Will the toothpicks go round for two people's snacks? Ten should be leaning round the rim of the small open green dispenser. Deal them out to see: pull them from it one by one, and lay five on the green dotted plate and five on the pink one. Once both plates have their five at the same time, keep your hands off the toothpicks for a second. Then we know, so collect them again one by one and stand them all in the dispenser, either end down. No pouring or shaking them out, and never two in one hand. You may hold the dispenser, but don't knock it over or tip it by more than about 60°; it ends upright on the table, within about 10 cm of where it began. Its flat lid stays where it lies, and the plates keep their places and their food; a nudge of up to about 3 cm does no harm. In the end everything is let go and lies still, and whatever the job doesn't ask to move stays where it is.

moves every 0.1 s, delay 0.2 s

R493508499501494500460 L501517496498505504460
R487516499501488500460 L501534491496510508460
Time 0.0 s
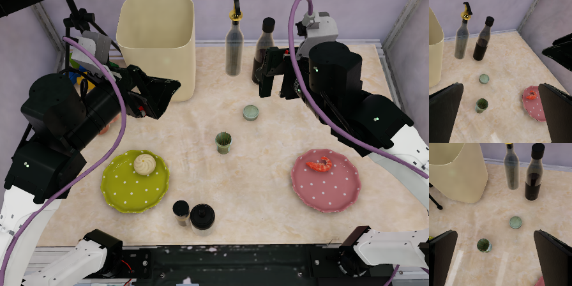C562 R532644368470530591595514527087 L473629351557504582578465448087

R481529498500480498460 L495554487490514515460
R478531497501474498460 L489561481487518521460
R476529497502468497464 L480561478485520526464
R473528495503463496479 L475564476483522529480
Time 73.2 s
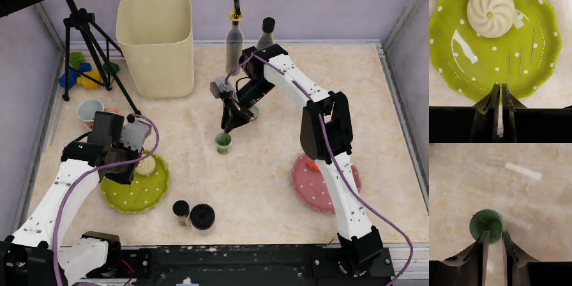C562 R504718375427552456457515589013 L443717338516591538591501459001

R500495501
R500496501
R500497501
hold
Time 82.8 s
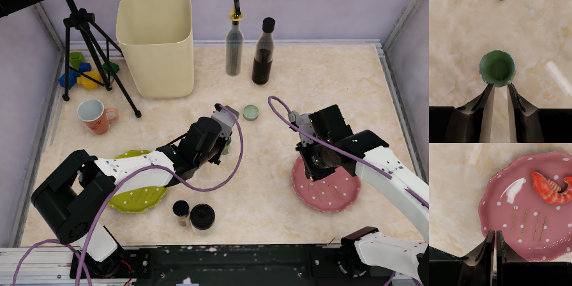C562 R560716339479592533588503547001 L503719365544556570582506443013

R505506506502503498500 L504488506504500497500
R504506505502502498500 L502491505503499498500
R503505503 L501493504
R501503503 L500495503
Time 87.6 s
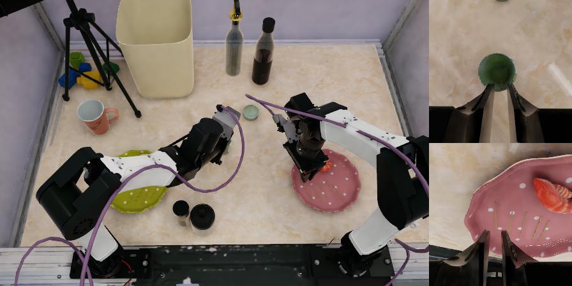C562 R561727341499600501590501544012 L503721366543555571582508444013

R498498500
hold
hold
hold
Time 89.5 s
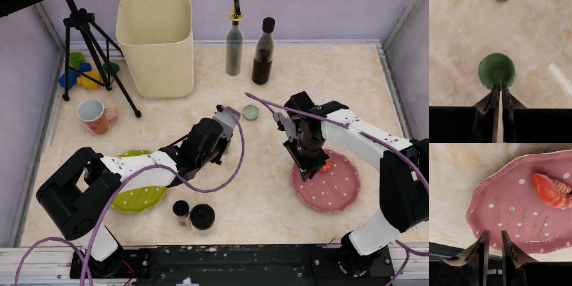C562 R561725341499600502590500544012 L503720366544555571582508444000

L498464502
L500454505
L497453503499499500500
L493457500
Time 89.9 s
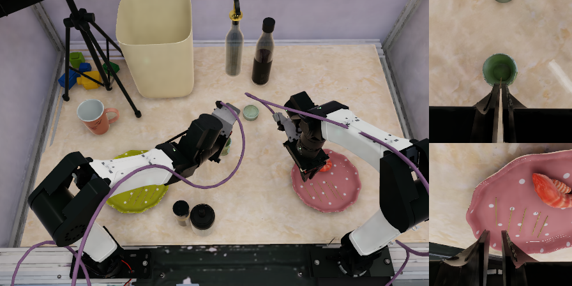C562 R561725341499600502590500544012 L503713365543557570582508444000

L482470494495499502500
L474481490493498504500
L463489485489497505500
L456492483488496506500
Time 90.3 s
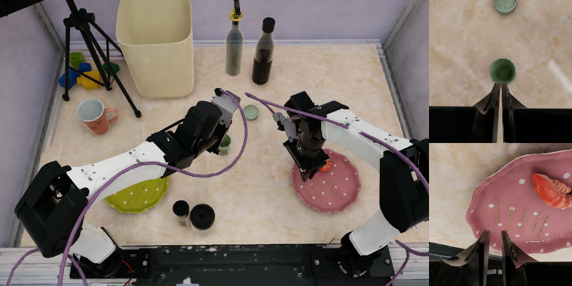C562 R561725341499600502590500544012 L500703363542559569582508443000

L450494480486496505500
L446497477486496505500
L443502475484497506500
L440509472483498507500
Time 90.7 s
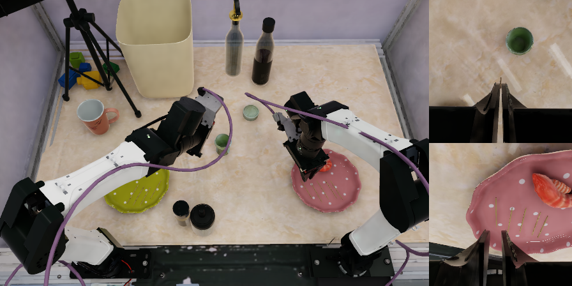C562 R561725341499600502590500544012 L486701358535568564584506447000

L438517469482499508500
L438522467481499508500
L440524468482500508500
L443523470482500507500
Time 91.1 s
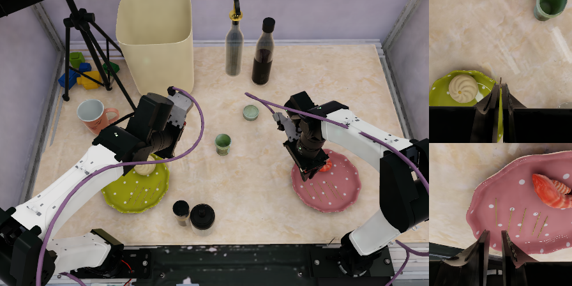C562 R561725342499600502590500544012 L467702352527578557587504451000

L448524474484500506500
L452526477486500504500
L460529480488500503500
L466531483490500502500
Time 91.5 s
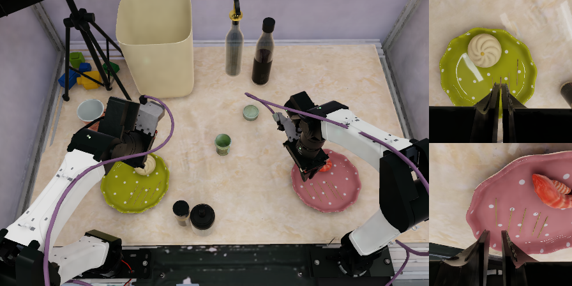C562 R561726342499600502590500544012 L451706346520586548589504456000

L477527486492500501500
L484522489493500500500
L492513494496500499500
L497507498
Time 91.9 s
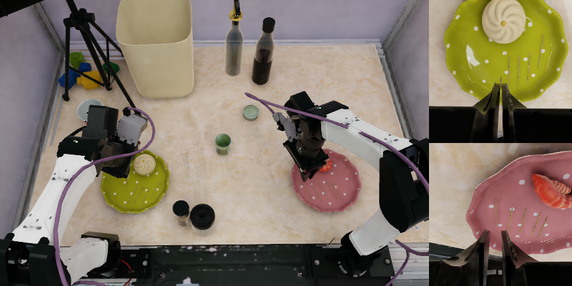C562 R561726342499600502590500544012 L439715341515591539591503459000

L500505499
L501504500
L501504500
L501504500
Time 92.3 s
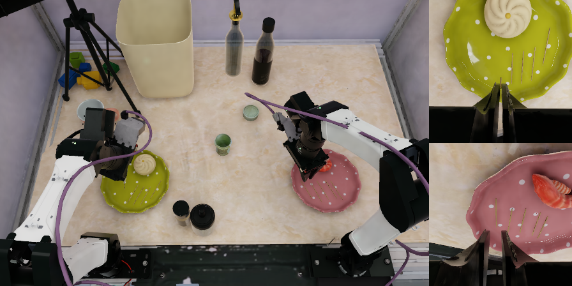C562 R561726342499600502590500544012 L438716340514591538591503459000

L501504500
L501504500
L501502500
hold
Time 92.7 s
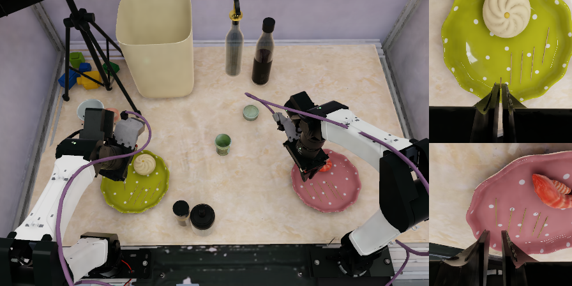C562 R561726342499600502590500544012 L438717340516592537591501459000

hold
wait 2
L497505497494499504500
L495510494488498507500
L494516493479498511500
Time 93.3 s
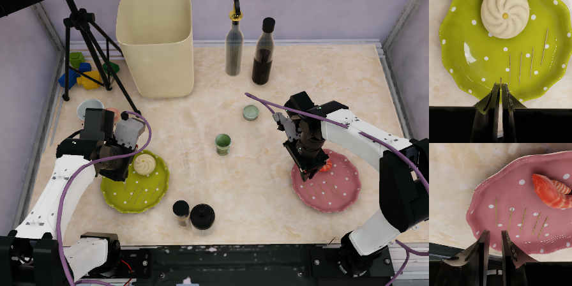C562 R561726342499600502590500544012 L439717340516592537591501458000

L493516493474498515500
L497514500474499516500
L498517503475498516500
L500524508484498512500
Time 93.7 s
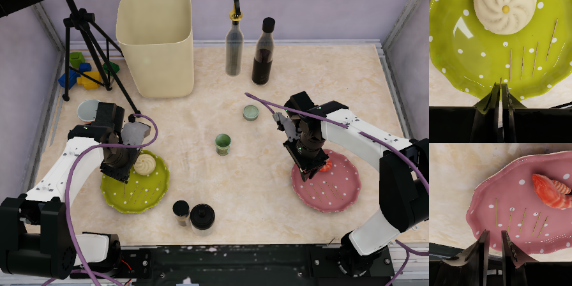C562 R561726342499600502590500544012 L438723340508599514590499457000

L502530511492498508500
L500527505496498505500
L500521503498498504500
L498514498498499504514
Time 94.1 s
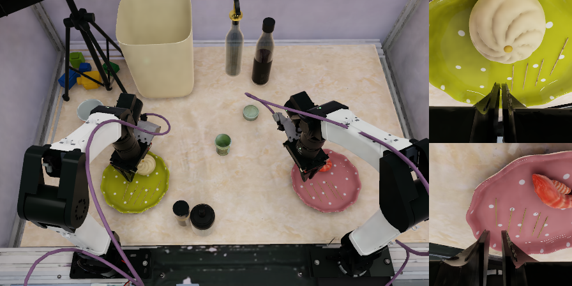C562 R561726342499600502590500544012 L440731343502600501590499457000

L498509495498499504510
L497494490497499504509
L496479487497499503500
L496473488499499502500
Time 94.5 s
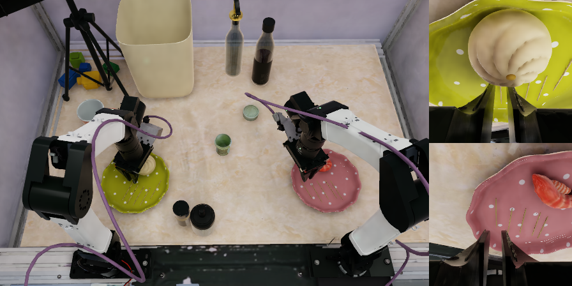C562 R561726342499600502590500544012 L440735344501600500590499457011

L496469491502499502500
L497471497505499501500
L497475499505499501500
L497482499503499501500
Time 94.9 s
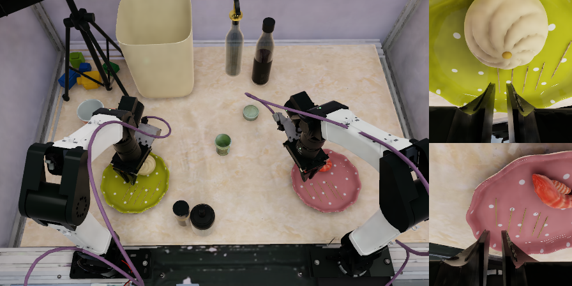C562 R561726342499600502590500544012 L439730342502600501590499457011

L498486498
L498489498
L498489498
L498489498
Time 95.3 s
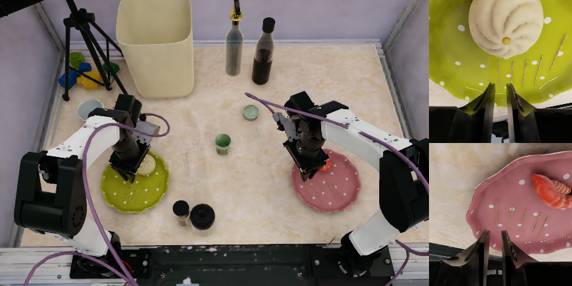C562 R561726342499600502590500544012 L439728342502600504590500457011

L498489498
L498490499
L499492501
L499496500
hold
